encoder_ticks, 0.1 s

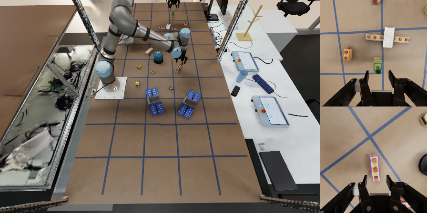R joints 99 -59 92 -123 -88 134, 614 -137 71, -3 3 -100, -81 58 4, 56. L joints -54 -113 -90 -66 91 127, 591 635 164, 0 1 -100, -100 3 0, 55. Camera 434 -1131 991, -1 49 -87, 100 -1 -1
3176,1374,3100,651,1044,3575,56,1430,757,1026,1300,3085,3494,55

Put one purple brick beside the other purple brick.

3185,1378,3108,624,1024,3522,56,1430,757,1026,1300,3085,3494,55
